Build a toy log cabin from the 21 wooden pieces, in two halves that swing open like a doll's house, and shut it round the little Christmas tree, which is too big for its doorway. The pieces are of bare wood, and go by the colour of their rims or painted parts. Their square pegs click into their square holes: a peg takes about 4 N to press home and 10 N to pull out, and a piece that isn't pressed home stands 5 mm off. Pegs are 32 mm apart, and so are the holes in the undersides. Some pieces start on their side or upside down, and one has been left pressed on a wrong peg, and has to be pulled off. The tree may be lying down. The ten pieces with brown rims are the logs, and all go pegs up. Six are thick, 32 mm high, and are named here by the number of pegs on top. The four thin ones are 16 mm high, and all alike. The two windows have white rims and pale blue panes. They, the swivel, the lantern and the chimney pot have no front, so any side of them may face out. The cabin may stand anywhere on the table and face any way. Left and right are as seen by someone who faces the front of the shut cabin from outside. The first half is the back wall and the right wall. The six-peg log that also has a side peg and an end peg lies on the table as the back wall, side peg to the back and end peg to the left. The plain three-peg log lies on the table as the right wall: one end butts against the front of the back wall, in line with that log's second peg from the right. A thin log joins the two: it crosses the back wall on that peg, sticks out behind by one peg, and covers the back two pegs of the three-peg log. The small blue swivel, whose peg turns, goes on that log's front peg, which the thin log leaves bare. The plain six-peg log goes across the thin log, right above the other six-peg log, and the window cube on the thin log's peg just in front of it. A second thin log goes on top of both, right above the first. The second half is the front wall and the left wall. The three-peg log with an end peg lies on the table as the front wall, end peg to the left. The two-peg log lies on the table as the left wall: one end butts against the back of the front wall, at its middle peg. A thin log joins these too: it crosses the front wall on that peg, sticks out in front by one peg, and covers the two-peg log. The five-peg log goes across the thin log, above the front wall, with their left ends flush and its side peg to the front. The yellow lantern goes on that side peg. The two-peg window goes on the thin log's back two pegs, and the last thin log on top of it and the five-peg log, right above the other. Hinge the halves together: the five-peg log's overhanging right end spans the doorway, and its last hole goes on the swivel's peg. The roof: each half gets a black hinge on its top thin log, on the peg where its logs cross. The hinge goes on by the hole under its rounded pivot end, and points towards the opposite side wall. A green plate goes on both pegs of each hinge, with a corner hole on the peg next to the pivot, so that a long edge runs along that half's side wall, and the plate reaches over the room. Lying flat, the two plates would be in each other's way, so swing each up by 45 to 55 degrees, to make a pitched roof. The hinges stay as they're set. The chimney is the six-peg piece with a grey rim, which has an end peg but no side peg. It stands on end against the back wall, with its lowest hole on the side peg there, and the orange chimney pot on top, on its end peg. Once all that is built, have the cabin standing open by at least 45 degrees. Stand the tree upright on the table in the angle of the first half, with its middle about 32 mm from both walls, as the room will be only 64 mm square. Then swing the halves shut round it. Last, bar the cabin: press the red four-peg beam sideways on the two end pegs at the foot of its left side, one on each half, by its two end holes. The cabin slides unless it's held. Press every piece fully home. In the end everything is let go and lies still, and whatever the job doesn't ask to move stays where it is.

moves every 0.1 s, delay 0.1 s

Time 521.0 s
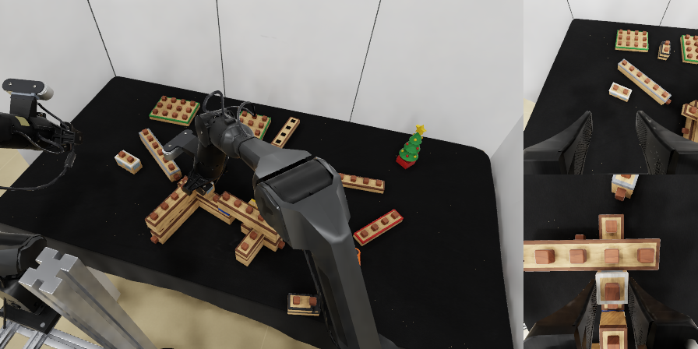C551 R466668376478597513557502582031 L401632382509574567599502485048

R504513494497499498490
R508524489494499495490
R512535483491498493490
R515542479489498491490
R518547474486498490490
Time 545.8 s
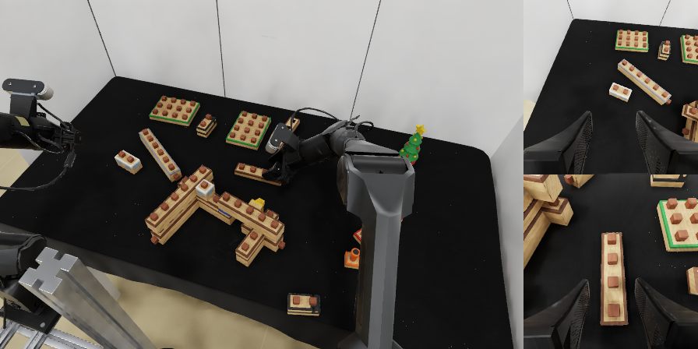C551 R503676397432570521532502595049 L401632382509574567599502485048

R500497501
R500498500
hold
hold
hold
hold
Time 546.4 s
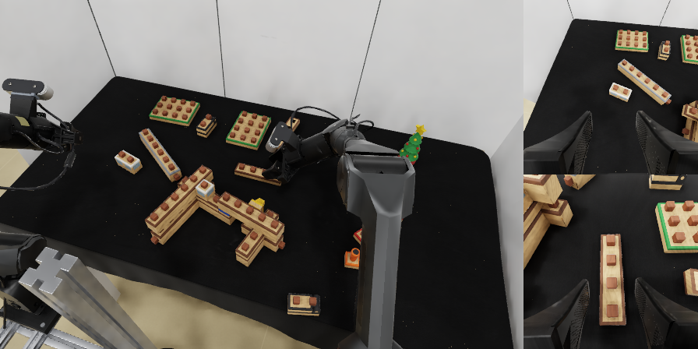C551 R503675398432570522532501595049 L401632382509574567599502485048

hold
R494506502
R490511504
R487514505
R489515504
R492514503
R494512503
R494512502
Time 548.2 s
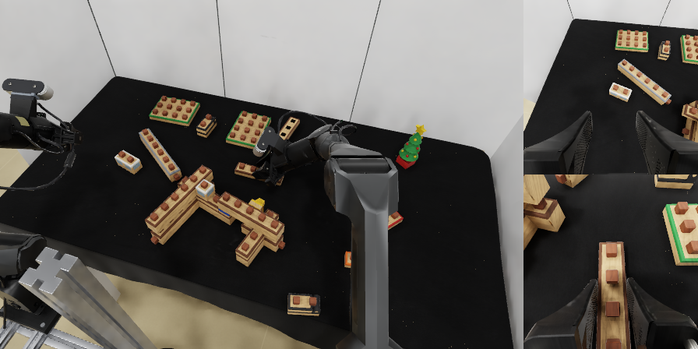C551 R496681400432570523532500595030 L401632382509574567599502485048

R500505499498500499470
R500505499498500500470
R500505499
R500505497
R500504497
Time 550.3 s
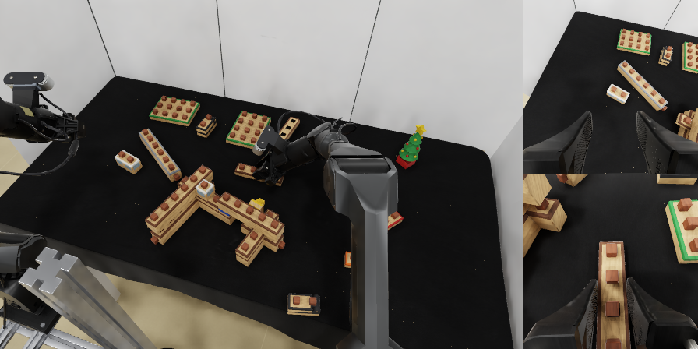C551 R495678398434573519532504595030 L402632387509579560600491498048

R481440501503504501490 L504509510489490494500
R477439499503505500490 L504510510489491494500
R474440498503506500490 L504510510489490494500
R481451500504505501490 L503508506491493496500
R480453499505507502490 L504508506491493497500
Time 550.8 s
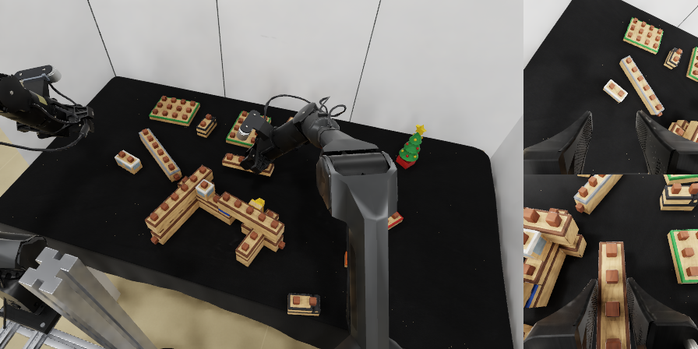C551 R487665396437575519534506594030 L403635391508585551598484511048

R477453497506508502490 L505510508490492496500
R473448496506509502490 L505512509489490496500
R478453500507508502490 L503509506492493497500
R477457496507508503490 L503510506491493498500
R474461492507509504490 L503511507490492498500
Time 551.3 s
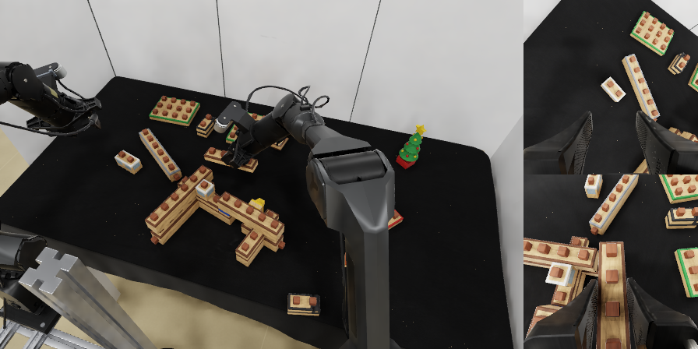C551 R477656390439576523541505591030 L405638396507590543595480525048

R468460488507511505490 L504513509489490497500
R475463494507509505490 L503511505492493498500
R477470491507509505490 L503512505492492498500
R477478486507510505490 L504513506491491498500
R473483482507512506490 L505515508489489498500
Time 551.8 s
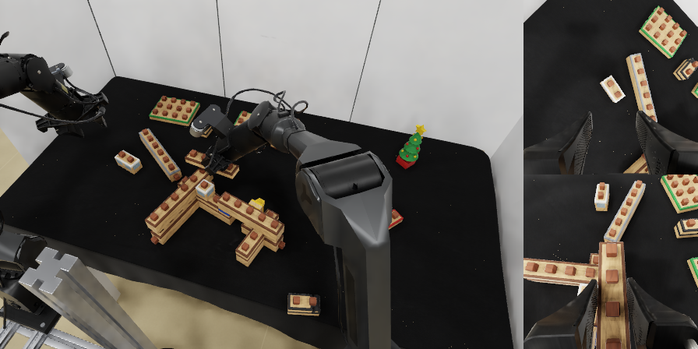C551 R466655382441575529548503588030 L406643400507594534589479540048

R477479489507509507490 L503512505491493499500
R486489497507508506490 L504515506490491499500
R494501503507507505490 L505520509488487499500
R498497506507506504490 L504516506490489499500
R498490508506505504490 L504519506489488499500
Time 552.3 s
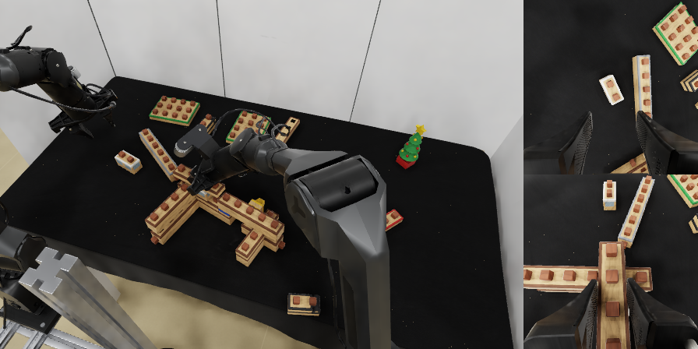C551 R461658377441572535553502585030 L408648403505597525582482555048

R499489506504504503490 L505522507487486500500
R500489505503503502490 L506528509485483500500
R500489505503503502490 L506530508484482501500
R500489505503503502490 L506532506485483501500
R501489504503502502490 L505531504487485502500
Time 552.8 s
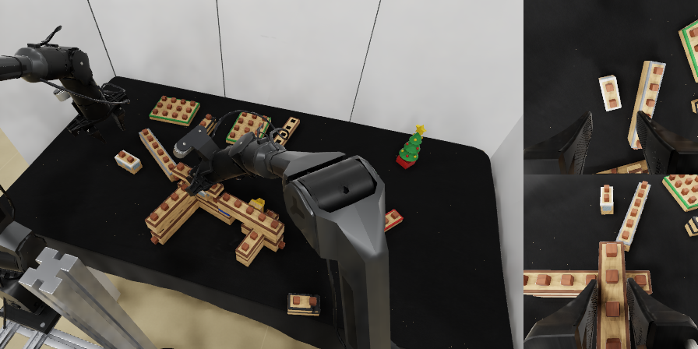C551 R461658378441571537555502584030 L410659409502600508566492575048

R501490504502501501490 L504528503489487502500
R501490503 L502518500492492502500
R500491503 L501514498495496502500
R500492503 L501513496496499502500
R500494503 L501515496497500502500
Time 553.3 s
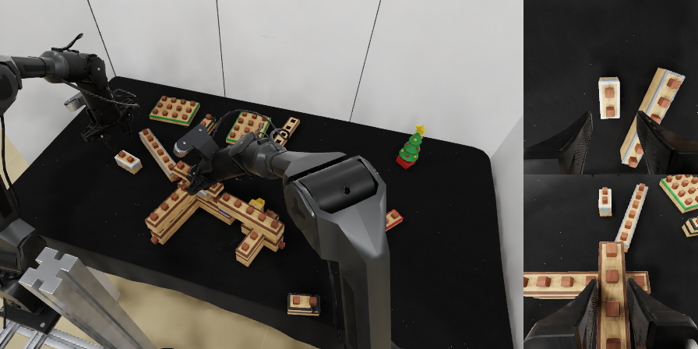C551 R461657378441571538555501583030 L411666410501600502558498582048

R500495503 L500515497497500502500
R499496502 L500514497
R499497501 L500514496
L500514496
L500514495498500501500
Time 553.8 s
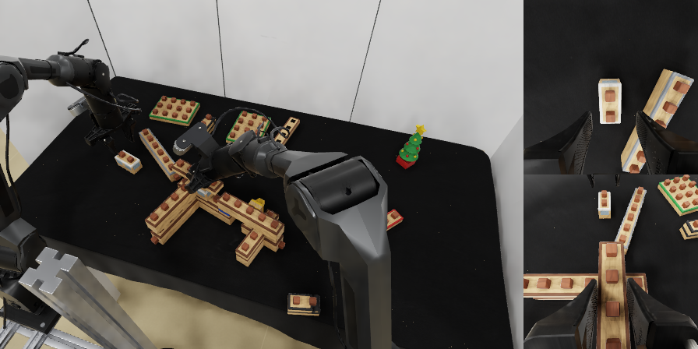C551 R461656379441570539555501583030 L411669410500600501557499582048

L500512495
L500508495
L500506495
L500506495
L500506495
L500506495
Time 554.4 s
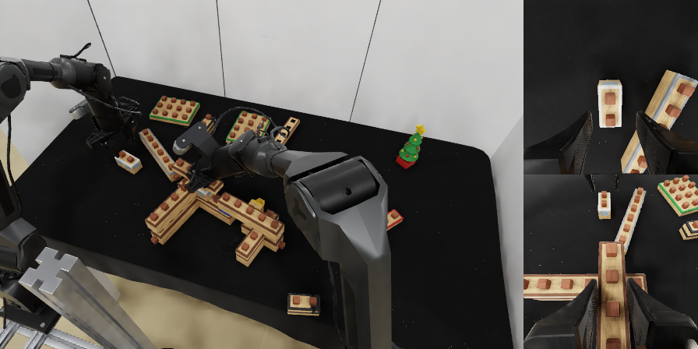C551 R461656379440570539555501583030 L411671410500600501557499582048

L500505496
L500503498
hold
hold
hold
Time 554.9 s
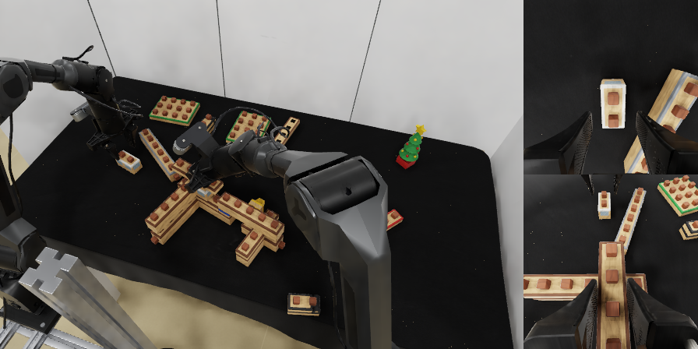C551 R461656379441570539555501583030 L411672409499600499557501582048

hold
R501502501
R502505502500501499490
R502506501
R501507501
R501507501
R502507500
R502507500
R502508500
R501508499
R501507499
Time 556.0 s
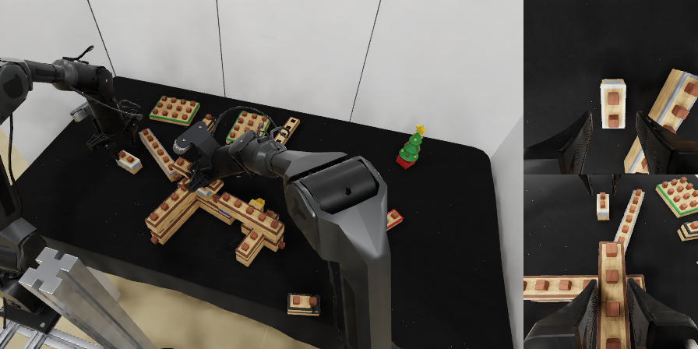C551 R461656379441570540556500583030 L411672409499600499557501582048

R501506498
R501504499
R500502499
R500501500
R500501500
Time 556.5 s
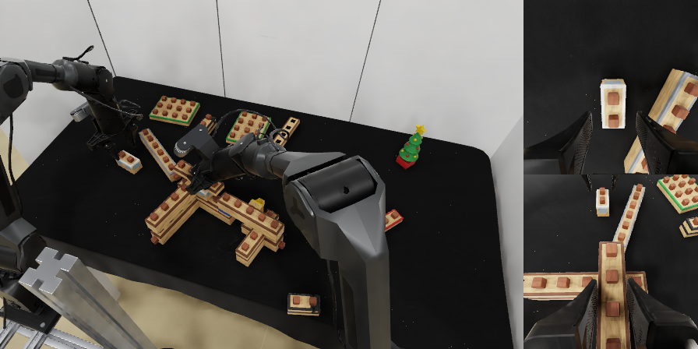C551 R461658379441571539556500583030 L411672409499600499557501582048

R500502500
R500502500
hold
hold
hold
hold
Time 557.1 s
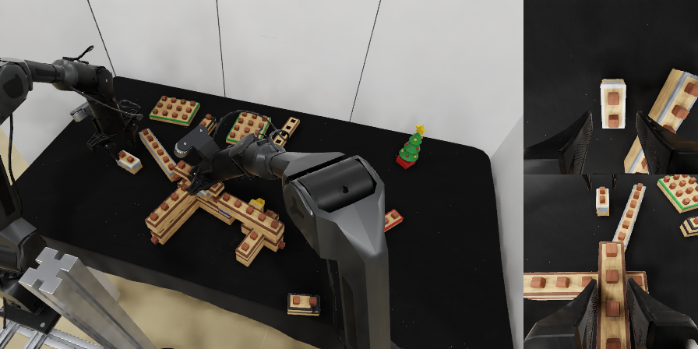C551 R461659379441571539556500583030 L411672409499600499557501582048

hold
R500501500
R500502500
R500503500
R500503500
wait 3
